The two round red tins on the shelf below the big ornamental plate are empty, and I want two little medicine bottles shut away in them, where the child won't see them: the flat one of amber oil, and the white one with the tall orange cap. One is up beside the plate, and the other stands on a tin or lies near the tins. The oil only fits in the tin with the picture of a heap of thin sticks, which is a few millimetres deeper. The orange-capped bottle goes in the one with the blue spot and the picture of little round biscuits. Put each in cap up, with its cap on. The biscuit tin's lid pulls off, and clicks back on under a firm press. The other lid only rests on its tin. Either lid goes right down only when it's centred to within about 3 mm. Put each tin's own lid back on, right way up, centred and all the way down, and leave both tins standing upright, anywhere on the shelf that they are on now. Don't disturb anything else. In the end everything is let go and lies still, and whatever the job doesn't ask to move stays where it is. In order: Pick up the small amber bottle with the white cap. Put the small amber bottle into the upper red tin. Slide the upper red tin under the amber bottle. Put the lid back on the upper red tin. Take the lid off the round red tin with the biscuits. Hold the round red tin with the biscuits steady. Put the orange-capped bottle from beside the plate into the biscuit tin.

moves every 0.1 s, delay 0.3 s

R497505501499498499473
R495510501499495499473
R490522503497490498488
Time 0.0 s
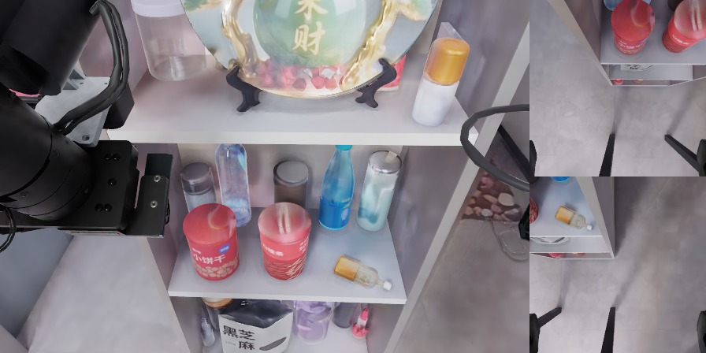C542 R567567300505589545600496496098 L462561308497587549600505497098

R485528506498484496500
R481532506497480495500
R480532506498479494500
R485520504500484495500
R485521504499483495500
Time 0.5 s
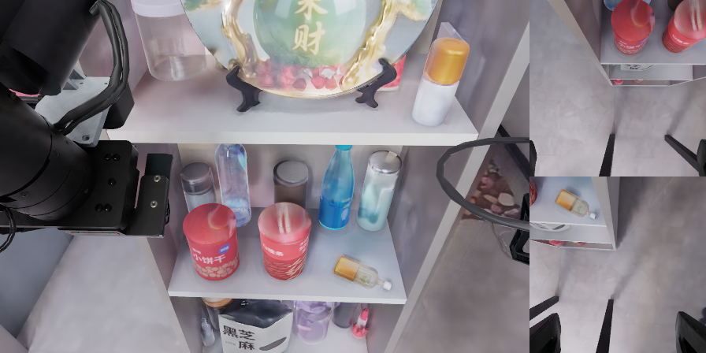C542 R564578301502592539600495507071 L462561308497587549600505497098

R484524507499482495500
R487520506499485496500
R487524507498484496500
R485529510497482495500
R486526508497484496500
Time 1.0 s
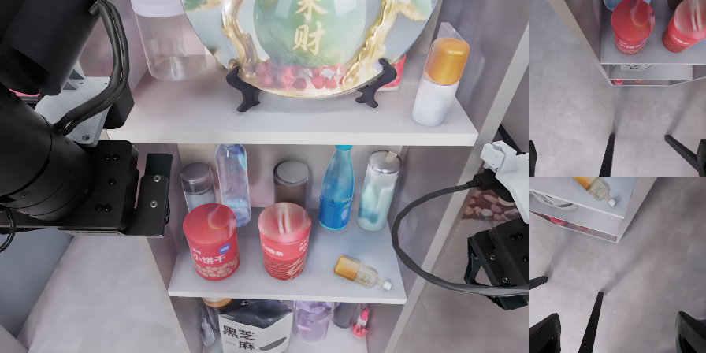C542 R559589301498594535596492526071 L462561308497587549600505497098

R486528508496484496500
R486529511497482495500
R487525509498485496500
R487529509497484495500
R486530511497482495500
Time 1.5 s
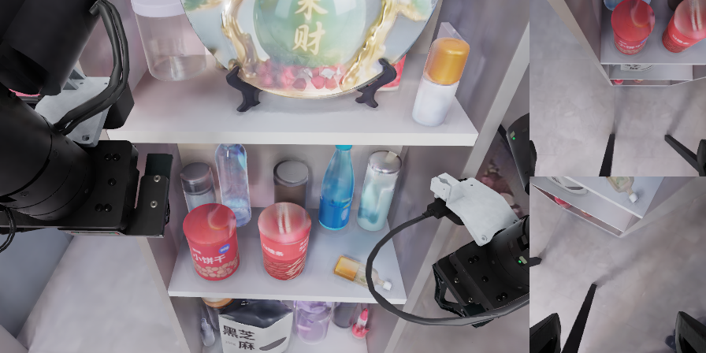C542 R555600304495595530589491544071 L462561308497587549600505497098

R487526509497484496500
R487529509496484496500
R485530513497482495500
R487526511497485496500
R487530510496484496500
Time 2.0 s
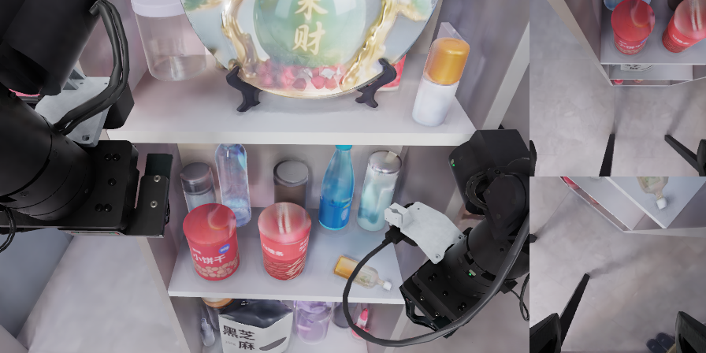C542 R551612306494597523579491561071 L462561308497587549600505497098

R486530513497482496500
R487526512497484496500
R486527513497483496500
R486525519499482496500
R486521520500484497500
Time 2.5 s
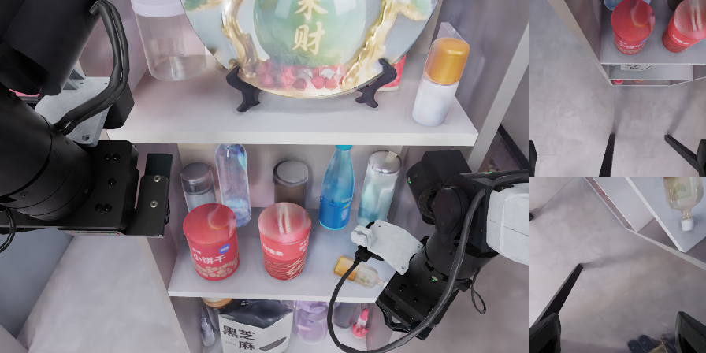C542 R547624310494599515565492575071 L462561308497587549600505497098

R488517522501486497500
R490512524503487498500
R491511525503488498500
R493507520502491498500
R495503520503494499500
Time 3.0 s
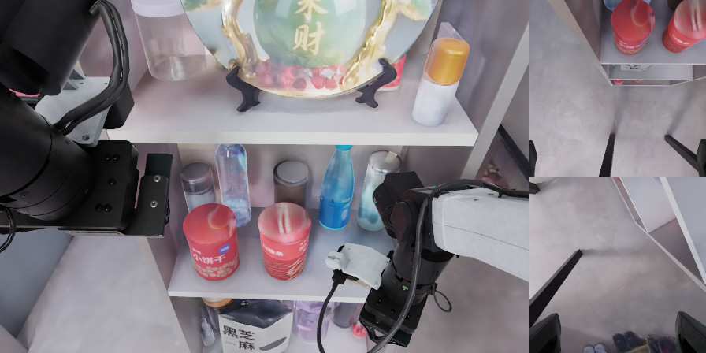C542 R544636312496600507551496586071 L462561308497587549600505497098

R497500521504495499500
R498500521504496500500
R499501520504497500500
R500501519504498500500
R501500519504498500500
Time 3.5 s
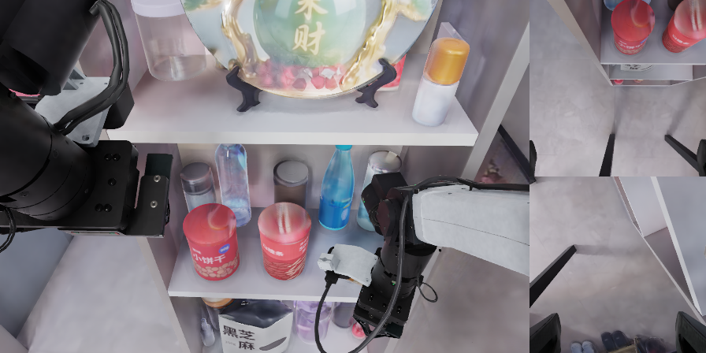C542 R543640316497600505544497590071 L462561308497587549600505497098

R501499520503498500500
R500498518503498500500
R501498515503499500500
R501497511
R501497511
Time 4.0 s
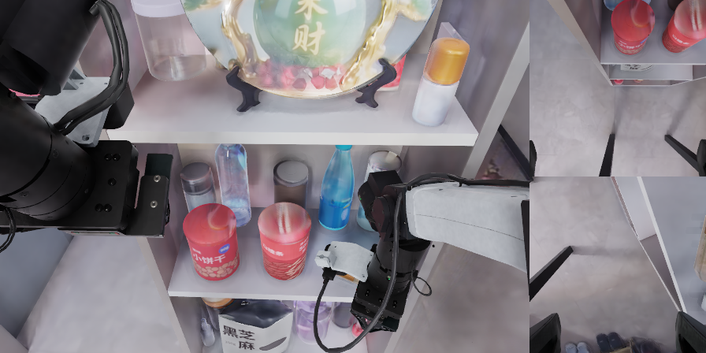C542 R543642319497600506542496591071 L462561308497587549600505497098

R501497511503499500500
R501497510
R501497508
R502498506
R501499504
R501500502
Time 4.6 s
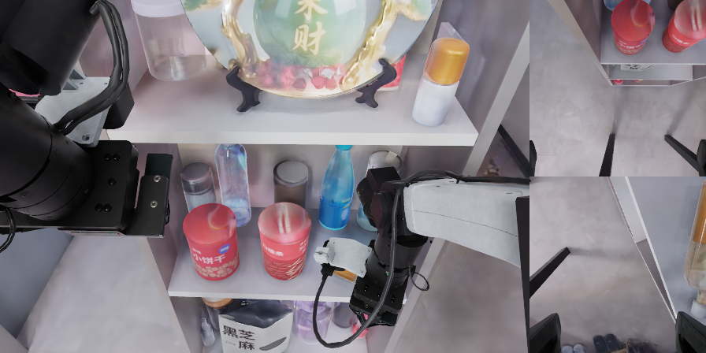C542 R543642321497600507541495591071 L462561308497587549600505497098

hold
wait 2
R500501504
R501502507
R502504513
R503505518
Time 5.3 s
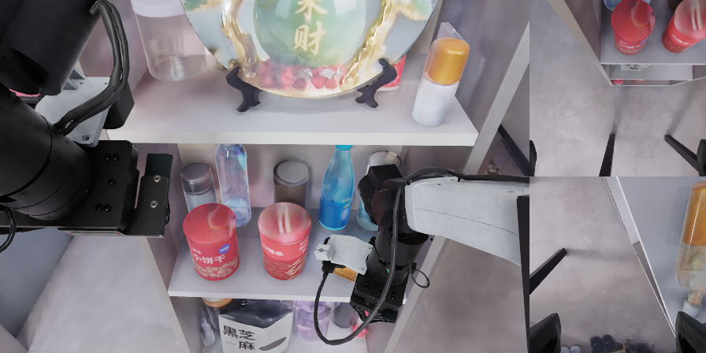C542 R543642323497600508541494591071 L462561308497587549600505497098

R503506521
R503507521
R503508519
R503509518498501500500
R502506510
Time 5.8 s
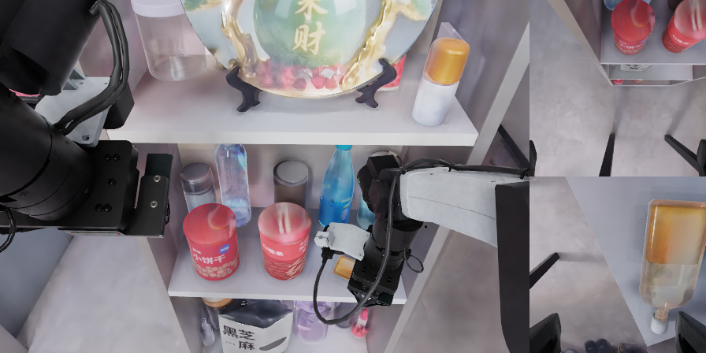C542 R544644333497599510541492591071 L462561308497587549600505497098

R502507507
R502508505
R502508503
R502509501
R501508501
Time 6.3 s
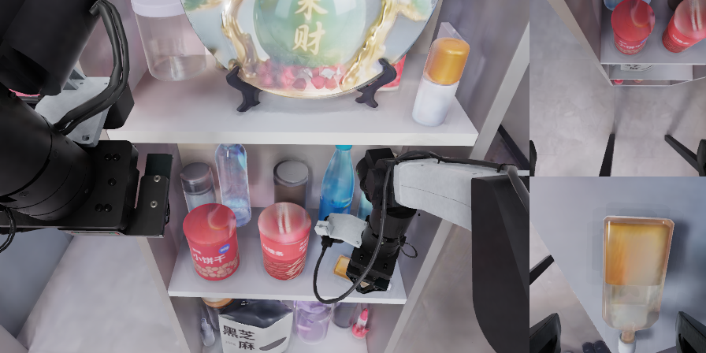C542 R545647339497599510542492590071 L462561308497587549600505497098

R501508501
R501508501
R501508502
R501507502
R500506501
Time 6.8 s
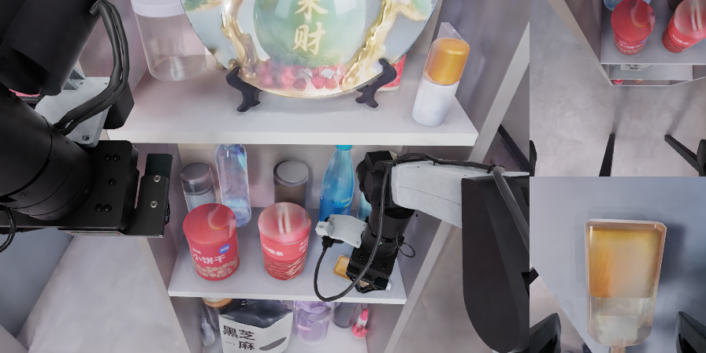C542 R546650340497600509542493590071 L462561308497587549600505497098

R500505501
R499503500
R499502500
hold
hold
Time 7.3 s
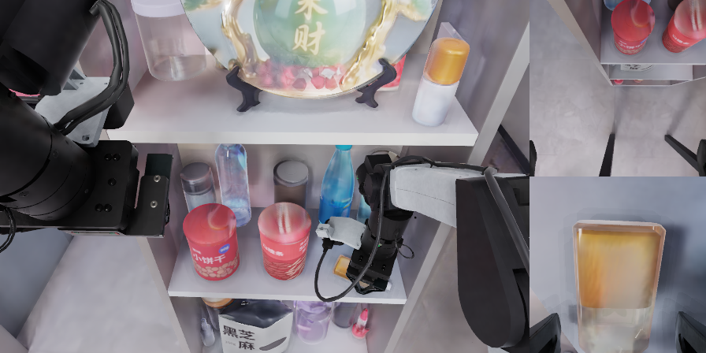C542 R546652341497600508542494590071 L462561308497587549600505497098

hold
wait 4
R500500500500500500460 L505504500501502498460
R500500500500500500460 L510508499502503497460
R500500500500500500480 L520516498505507493465
R500500499500500500491 L529519494508510490483
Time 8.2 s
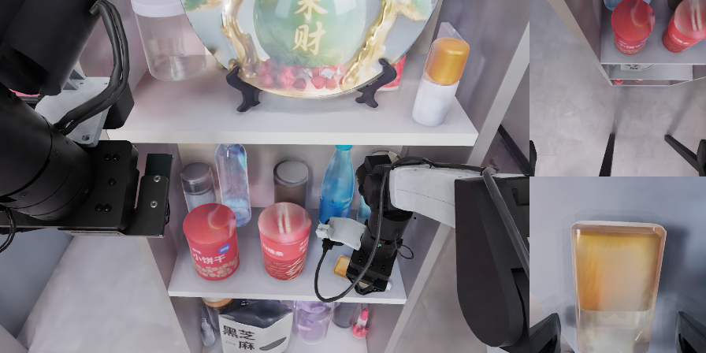C542 R546653341497600508542494590061 L462562308497587549600505497088

R500500499500500500491 L524512491506509491492
R500500499500500500491 L526514490505510490500
L530518494507511488500
L528517491505510490500
R500498499 L529519490505511490500
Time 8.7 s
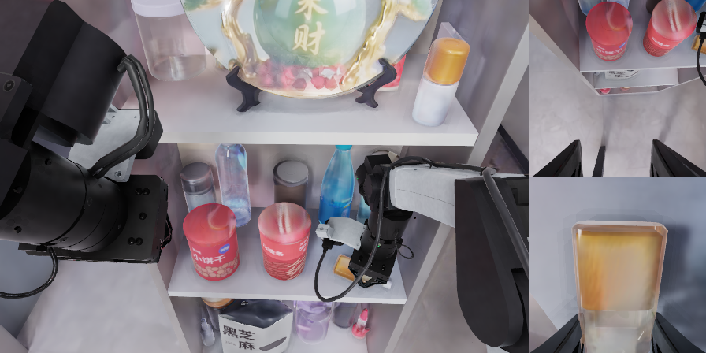C542 R546652341497600508542494590041 L469569309507583555599499489042

R500496498 L533519492507511488500
R500496499 L528517491505510490500
R498491495 L529519490504511490500
R496485492 L532520492507512488500
R496484492500499500490 L527518490505510490500
